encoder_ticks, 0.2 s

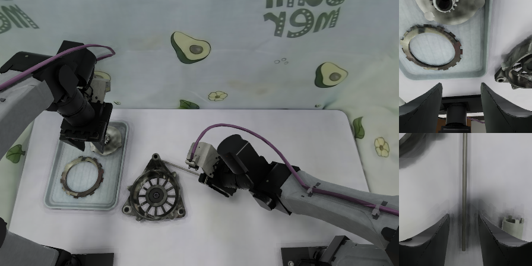R joints 46 89 37 2 -14 -17, 212 -45 23, 25 61 -75, 92 -38 0, 33. L joints -12 101 84 -74 0 -4, 277 247 127, -1 0 -100, -14 -99 0, 44. Camera 52 -5 728, 38 -1 -92, -3 -100 0
2572,3059,2464,2065,1893,1859,33,1909,3200,3005,1209,2049,2000,44

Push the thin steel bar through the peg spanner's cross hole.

2571,3091,2458,2078,1900,1859,32,1909,3200,3005,1209,2049,2000,45
